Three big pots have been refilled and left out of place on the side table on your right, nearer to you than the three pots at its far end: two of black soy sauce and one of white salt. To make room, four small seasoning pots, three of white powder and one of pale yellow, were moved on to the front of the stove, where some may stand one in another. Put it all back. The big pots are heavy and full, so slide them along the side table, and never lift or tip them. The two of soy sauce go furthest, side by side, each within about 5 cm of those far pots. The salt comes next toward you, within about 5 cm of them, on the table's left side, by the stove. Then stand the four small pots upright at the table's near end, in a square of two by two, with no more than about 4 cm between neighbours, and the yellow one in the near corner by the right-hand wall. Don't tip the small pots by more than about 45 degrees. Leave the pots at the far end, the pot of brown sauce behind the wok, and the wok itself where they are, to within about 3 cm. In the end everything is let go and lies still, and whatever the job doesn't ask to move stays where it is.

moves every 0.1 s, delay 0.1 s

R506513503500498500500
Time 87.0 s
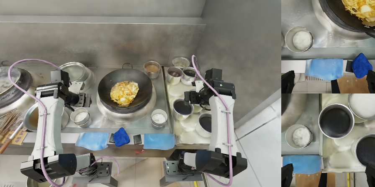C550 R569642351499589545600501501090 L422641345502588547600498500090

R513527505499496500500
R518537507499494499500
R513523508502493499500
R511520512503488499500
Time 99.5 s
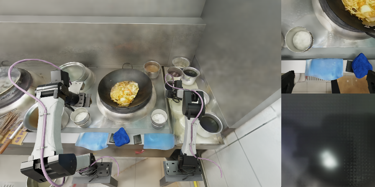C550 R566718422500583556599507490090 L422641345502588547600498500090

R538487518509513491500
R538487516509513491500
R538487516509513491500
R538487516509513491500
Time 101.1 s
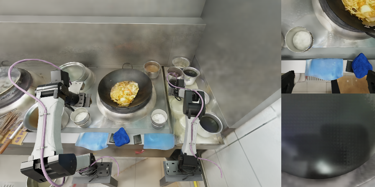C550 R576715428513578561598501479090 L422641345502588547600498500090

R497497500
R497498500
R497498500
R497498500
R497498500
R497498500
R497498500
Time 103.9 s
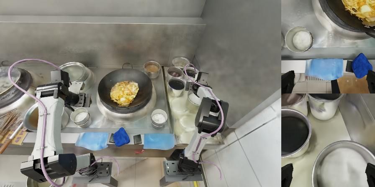C550 R600676411524568570597490477090 L422641345502588547600498500090

R480538475485489508500
R478538476485489508500
R476539478486490508500
R473539479486490509500
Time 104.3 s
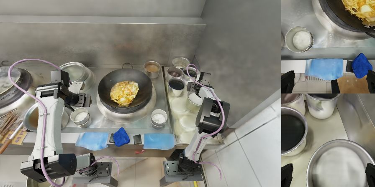C550 R602676410524568569597489477090 L422641345502588547600498500090

R472540480486490509500
R473540480486490509500
R473540480486490509500
R475536481487492508500
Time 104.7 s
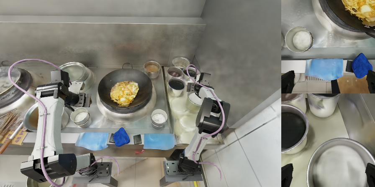C550 R601678409522570568597489480090 L422641345502588547600498500090

R480527486490494507500
R487516491493496505500
R492508496496497503500
R495504499
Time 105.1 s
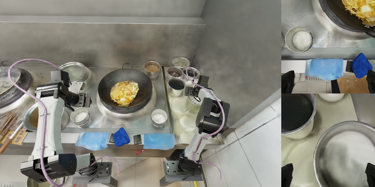C550 R597685404514577562599493486090 L422641345502588547600498500090

R498502501
hold
R500500502
R501499502
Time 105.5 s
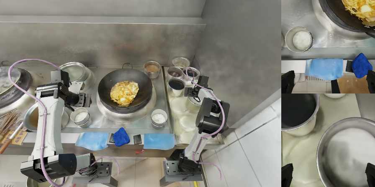C550 R596685403513578561599494487090 L422641345502588547600498500090

R501500502
R502500502
R502499502
R502499502
R502500502
R502499502
R498512507501501499460
R494523511501501500460
R493526511500501500466
R495530508499501501487
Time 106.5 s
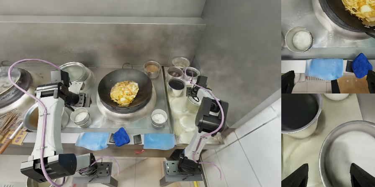C550 R594687406512577562599494488048 L422641345502588547600498500090

R499528505500502500493
R502526503
R501523501
R501521500
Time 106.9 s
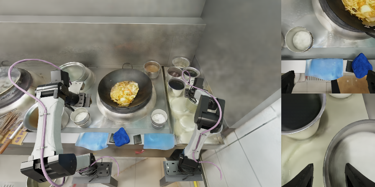C550 R593694409512577562599494488039 L422641345502588547600498500090

R501518500
R501519499
R500520498
R500521498
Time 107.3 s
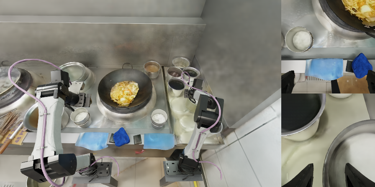C550 R594696410513576563599493488039 L422641345502588547600498500090

R500521498
R500519497
R499515496
R499512495
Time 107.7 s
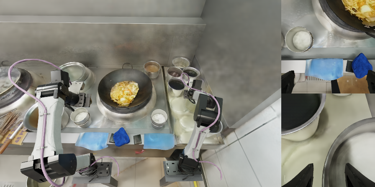C550 R594699411513576563599493488039 L422641345502588547600498500090

R499511495
R499512494
R499512494498501501500
R499511495
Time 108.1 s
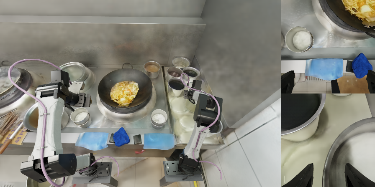C550 R594700411513576563599493488039 L422641345502588547600498500090

R500506497
R500503499
hold
hold
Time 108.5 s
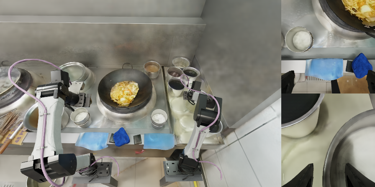C550 R593702410513577562599494487039 L422641345502588547600498500090

hold
R500500500499500500462
R500500499499500500462
R500500500499500500483
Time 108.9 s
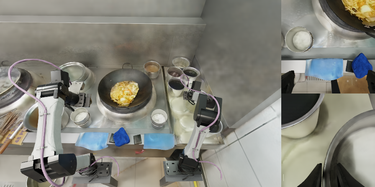C550 R594702410513577562599493487013 L422641345502588547600498500090

R500500499499500501492
R500500499499501501492
R500500499499501501492
R498500499
R495500500
R492500500
R489500500
R485500500
R482500500
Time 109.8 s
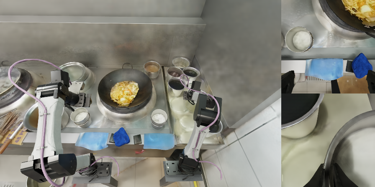C550 R594702410514577562599492487009 L422641345502588547600498500090

R479500499
R475500499500499503492
R471501499500498504492
R468501499500497504492
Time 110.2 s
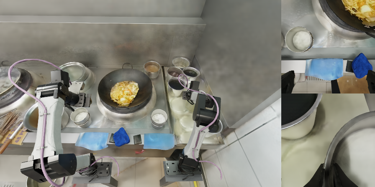C550 R594702410519577561598489483009 L422641345502588547600498500090

R464501499500496505492
R461501499500495506492
R458501499500494507492
R454501499500493507493
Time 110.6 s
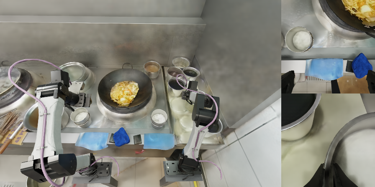C550 R593702410523576561597487480009 L422641345502588547600498500090

R451501499500492508493
R449501499500492509493
R448501499499491509493
R447501500499490509493
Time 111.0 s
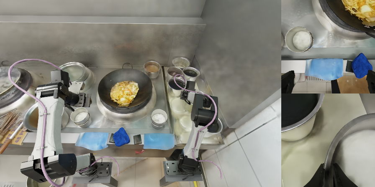C550 R591702410526575561596485478009 L422641345502588547600498500090

R446501500499490510493
R445501499499489510493
R445501499500489510493
R444501499500489510493
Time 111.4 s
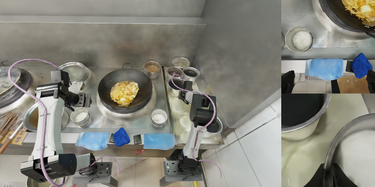C550 R588702411527575560596484477009 L422641345502588547600498500090

R444501499500489510493
R444501500500489511493
R444501500499489511493
R444501499499488511493
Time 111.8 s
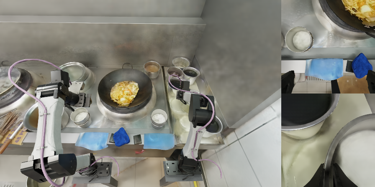C550 R584702410527575560596484476009 L422641345502588547600498500090

R444501499500488511493
R443501499500488511493
R443501499500488511493
R442501499500488511493
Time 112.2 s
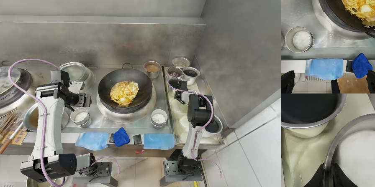C550 R580702410527575560596484476009 L422641345502588547600498500090

R442501499500488511493
R443501499500488511493
R444500500500489511493
R444501500500489511493
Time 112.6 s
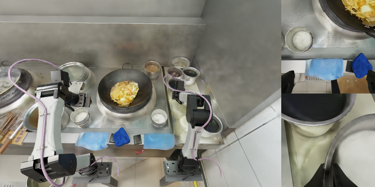C550 R575702410527575560596484477009 L422641345502588547600498500090

R445500500500489511493
R447500500500489511493
R449500500500489511493
R450500500500489511493
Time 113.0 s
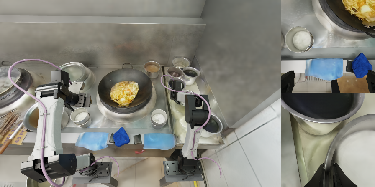C550 R571702410527575560596483477009 L422641345502588547600498500090

R450500501500489511493
R450500501500489511493
R453500501500489511493
R455500501500489511493
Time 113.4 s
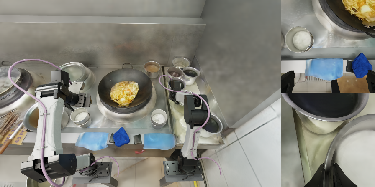C550 R569702410527575560596483478009 L422641345502588547600498500090

R457500502500490511493
R458500502500490511493
R458500502500490511493
R458500502500489511493
R458500502500490511493
R458500502500490511493
R458500502500489511493
R458500502500489511493
R458500502500490511493
R458500502500490511493
R458500502500490511493
R500500500500500500493
hold
R498500500
R497500501
R494500501500498502493
R492500501500497503493
R488500501500495505493
R486500501500494506493
R483501501500492508493
R479501501500491510493
R476501502500489511493
R473501502501488512493
R470501502501488512493
R466501502501488512493
R464501502501488512493
R461501502500489512493
R461501502500489512493
R458501502501489512493
R455501502500489512493
R455501503500489512493
R455501503501489512493
R455501503501489512493
R455501502500489512493
R455501502500489512493
R455501502500489512493
R455501503501489512493
R456501503501489512493
R456501503501489512493
R456501502501489512493
R456501503501489512493
R456501503501489512493
R456501502500489512493
R456501502501489512493
R500500500500500500493
hold
R498500500
R497500500
R492500501500498502493
R488500501500497503493
R484500501500496504493
R480500501500495505493
R476500502500494507493
R472500502500493508493
R467500502501492509493
R463500502501490510493
R459500503501489511493
R455500503501488512493
R451500503501488512493
R447500504501488512493
R443500504501489512493
R440500505501489512493
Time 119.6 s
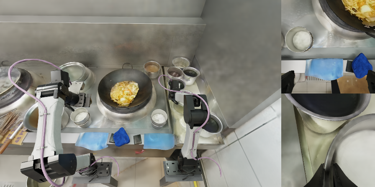C550 R568702410527575560596483478009 L422641345502588547600498500090

R440500505501489512493
R444500506501489512493
R445500506501488513493
R442500506501488513493
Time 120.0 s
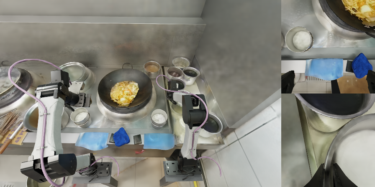C550 R565702410528576559596483476009 L422641345502588547600498500090

R439500507501487512493
R436500507501487512493
R437500507501486513493
R437500507501485513493
